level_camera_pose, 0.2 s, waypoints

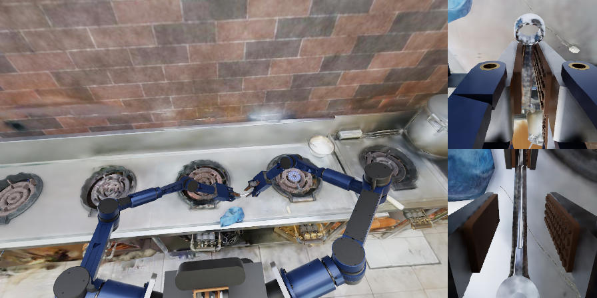R 118 1113 599, -50 86 -2, -20 -10 98, 32. L 61 1132 589, 70 69 19, -18 -8 98, 8. Camera 1222, -1 77 64, 100 2 0
R530778400450586498480490598032 L515783397570569519482492598008

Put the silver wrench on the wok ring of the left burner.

R530781400433574494483492598034 L515783397570569519482492598000
